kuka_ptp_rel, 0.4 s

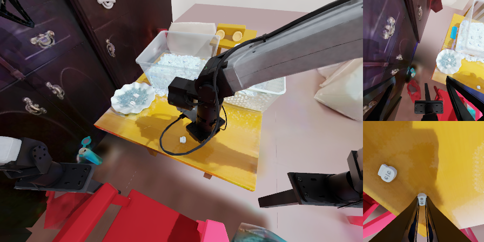R joints 69 119 83 -55 -1 26, 136 -49 18, -1 -1 -100, 68 -73 0, 15. L joints 12 77 99 -83 5 11, 280 445 318, 50 2 -87, 0 -100 -2, 98. Camera -83 0 424, 59 6 -81, 5 -100 -3

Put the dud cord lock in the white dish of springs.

R: PTP_REL {A1 -1.20, A2 1.81, A3 11.65, A4 0.73, A5 0.69, A6 -5.84}
R: GRIP(10.2)
